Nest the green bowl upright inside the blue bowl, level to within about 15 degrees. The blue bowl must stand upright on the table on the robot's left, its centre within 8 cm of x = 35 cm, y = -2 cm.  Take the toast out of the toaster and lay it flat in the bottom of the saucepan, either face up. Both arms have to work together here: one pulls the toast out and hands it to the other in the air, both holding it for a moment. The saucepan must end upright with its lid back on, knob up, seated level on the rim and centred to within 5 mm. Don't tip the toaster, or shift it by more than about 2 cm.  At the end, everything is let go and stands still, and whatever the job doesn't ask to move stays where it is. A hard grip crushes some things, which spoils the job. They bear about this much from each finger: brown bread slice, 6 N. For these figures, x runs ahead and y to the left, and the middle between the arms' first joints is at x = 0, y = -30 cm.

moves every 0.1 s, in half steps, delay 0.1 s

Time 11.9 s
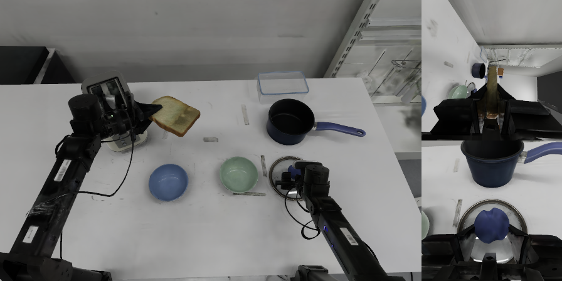C560 R573710338502571570600499498054 L470641357584515552510401514014

L562480466498522462500
L554482468498520467500
L545482472499516472500
L536484476498512478500
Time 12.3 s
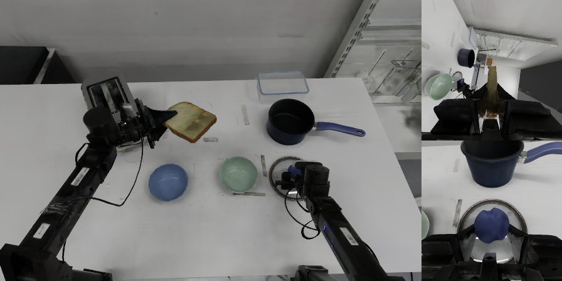C560 R573710338502571570600499498054 L478640352590501543493401515014

L529490480498510483500
L523494483499508486500
L521494487500506488500
L517494489500506491500
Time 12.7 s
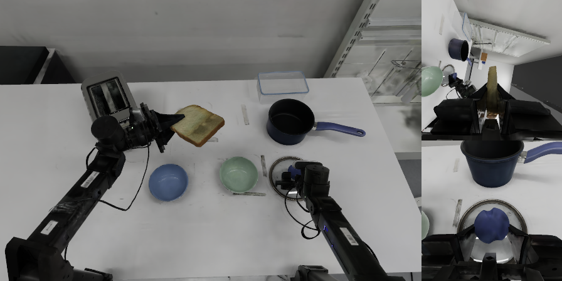C560 R573710338502571570600499498054 L483640349592493539485403517014

L516494491500506491500
L515496490500506491500
L516496488500506491500
L511496492501504494500
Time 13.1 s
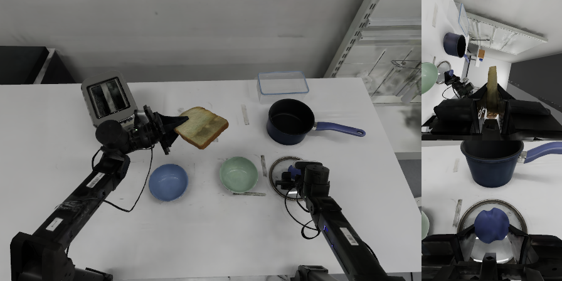C560 R573710338502571570600499498054 L485640348593488536481404518014

L506496497
L504496497
L504496497
L503498499
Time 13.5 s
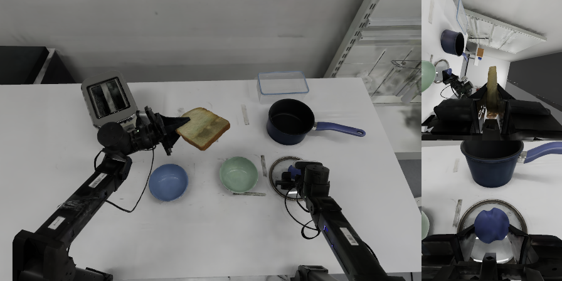C560 R573710338502571570600499497054 L486640347593488535480404518014

L503496499
hold
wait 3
R500500500500500500525
R500500500500500500525
